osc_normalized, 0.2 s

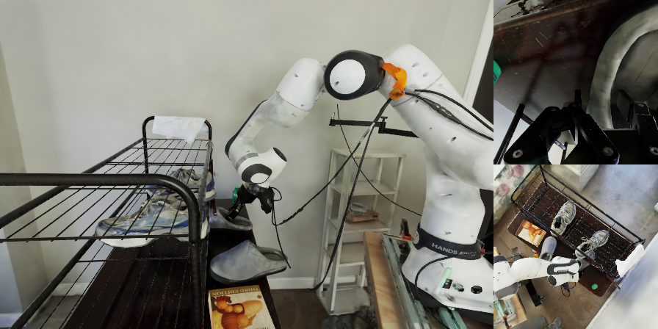R 650 -131 42, 55 -5 -83, -17 97 -17, 48. Camera 288 682 510, 33 -90 -27, -93 -36 5

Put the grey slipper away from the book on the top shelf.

[-0.003, 0.001, 0.000, 0.000, 0.000, 0.000, -0.10]
